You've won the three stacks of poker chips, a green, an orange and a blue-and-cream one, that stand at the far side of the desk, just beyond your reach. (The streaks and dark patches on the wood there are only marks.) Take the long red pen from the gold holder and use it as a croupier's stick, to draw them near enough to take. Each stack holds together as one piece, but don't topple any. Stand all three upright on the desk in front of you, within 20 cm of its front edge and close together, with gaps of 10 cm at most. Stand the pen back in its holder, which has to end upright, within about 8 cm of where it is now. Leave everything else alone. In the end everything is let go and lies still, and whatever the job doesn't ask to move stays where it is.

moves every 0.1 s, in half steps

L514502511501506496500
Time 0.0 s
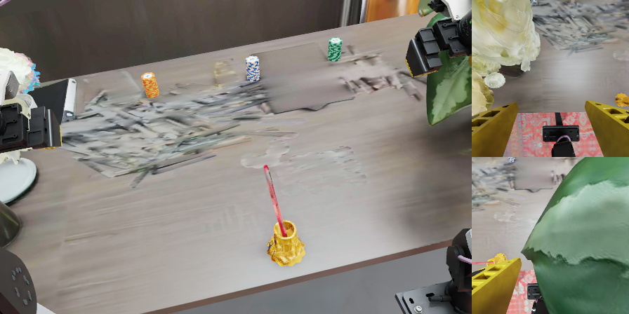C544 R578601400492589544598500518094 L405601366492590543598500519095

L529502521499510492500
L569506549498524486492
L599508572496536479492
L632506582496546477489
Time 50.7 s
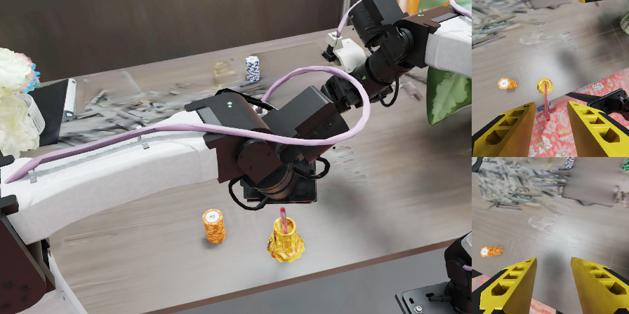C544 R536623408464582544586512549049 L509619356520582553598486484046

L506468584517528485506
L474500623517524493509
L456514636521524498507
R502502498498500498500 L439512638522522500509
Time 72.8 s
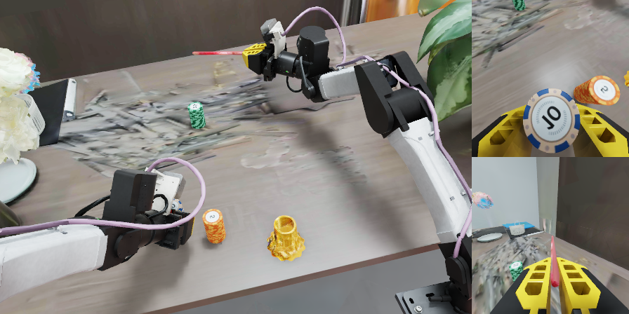C544 R491631479412495547547497588007 L455661373523573565594499467039

R502522502
R502520502
R500520500
R502520500
R502518502
R500512502
R500510502
R500510502
R505512505490506496494 L502498511507500497490
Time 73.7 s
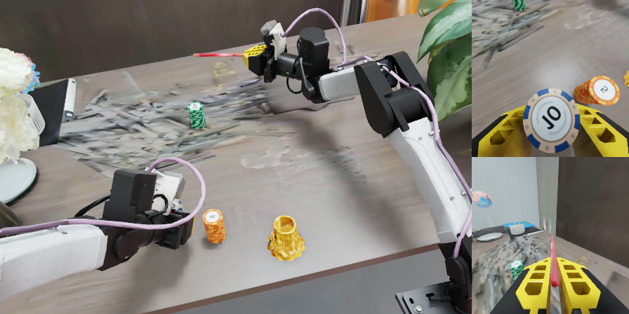C544 R491632479412496547547497588007 L455661373523573565594499467039

R511512506485512493494 L506496521515500495490
R525494494476520486494 L504512521515500497490
R536462478471524481494 L502530521511500496490
R549406452475528479494 L498538512504500499490
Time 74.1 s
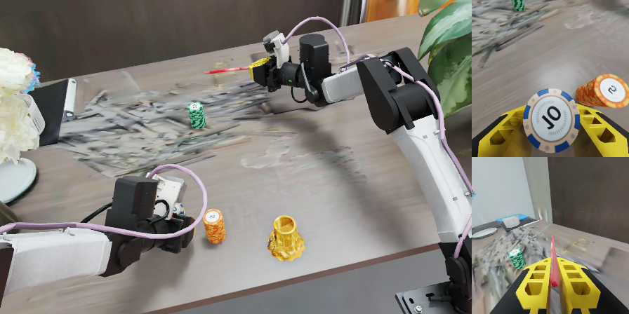C544 R495640477417512554555509583007 L456665373524571566594499467039

R556360433485528479494 L497536506500500500490
R563362407490526478494 L499524504
R568396392486524475494 L499520506500500498490
R567446372477522470494 L499516504498498500490
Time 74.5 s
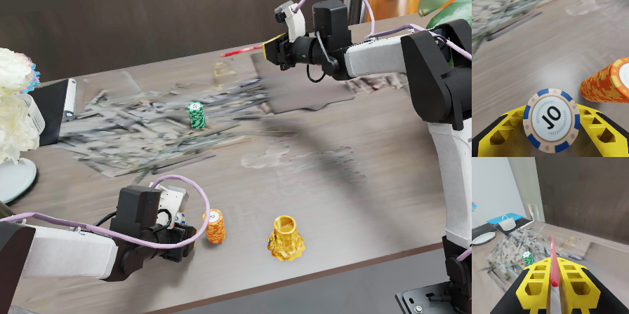C544 R505619463427522564567508574007 L455670372524572565594500466039

R565480359471520467494 L498512502
R559498340467514466494 L496512499496498499522
R553500326469510466494 L496512499496498499522
R544502319471504467494 L497516493494500501520
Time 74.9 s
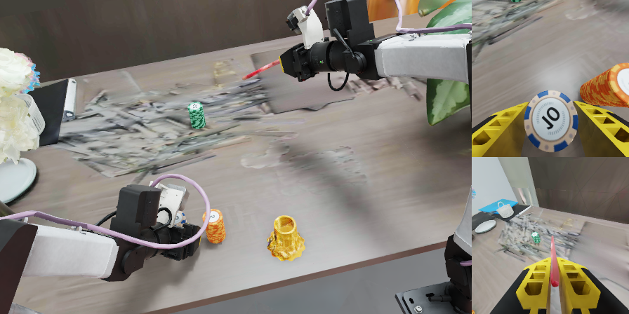C544 R513616439437542565574508567007 L456669373524570567594500466060

R538506316473500467494 L493526484487500502500
R534516315473496467494 L487534467477498506500
R535526313473492467494 L482536452470498509500
R539530314473488467495 L478518441466498510500
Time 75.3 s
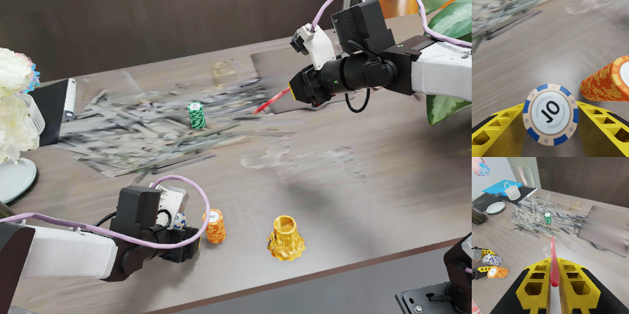C544 R516614410440556557572506569007 L455670371523573564594500466060

R542528317473486467494 L477496437466498510500
R548524318475484467494 L481466448472498507500
R552524318477482468494 L484452454477498506500
R559518324481478468494 L488436476485498503500
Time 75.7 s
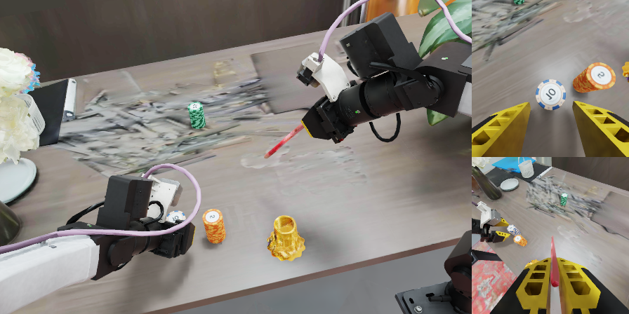C544 R519614382441567545563503578007 L454659368523574563594500466060

R566512333483476469494 L491426494492496501500
R557516360488474474495 L497426540496494499500
R545516384491472480494 L498430579500490498500
R523516427494478489494 L498452615496486499508
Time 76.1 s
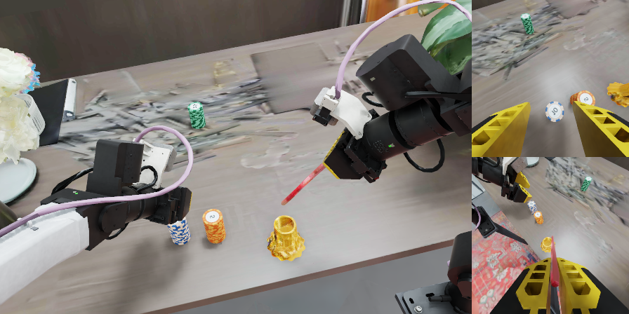C544 R524615359441574532549501587007 L455643378522570568595500469061

R506518454495484493494 L497470635494486501508
R504516478497492495494 L490488649494484501509
R505512485499494496494 L485498656494484499505
R506504491 L482514651492484501506
